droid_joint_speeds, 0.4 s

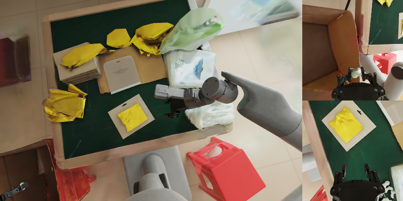R joints 62 73 -75 -115 47 48 45, 342 -159 116, 4 48 -87, 94 -32 -14, 51. L joints -44 110 84 -83 -76 43 -61, 176 519 95, 18 -51 -84, 8 -85 53, 25. Camera 284 -70 703, 19 -4 -98, -24 -97 -1

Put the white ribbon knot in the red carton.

[0.18, 0.00, -0.11, 0.12, -0.36, 0.39, 0.23, 0.27, -0.02, 0.02, 0.13, 0.01, 0.03, -0.17, 0.45, 1.00]
